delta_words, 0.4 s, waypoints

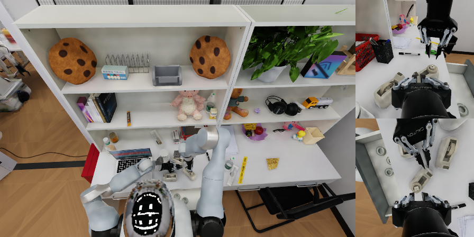R 123 1173 510, 20 98 -5, 17 1 99, 23. L 48 1200 546, 84 51 20, 24 -1 -97, 11. Camera 1288, 1 75 66, 100 -2 0

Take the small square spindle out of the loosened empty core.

R right 2 down 11 away 2 tipnear 4 ccw 12 tipright 4 open 1 L right 0 open 1
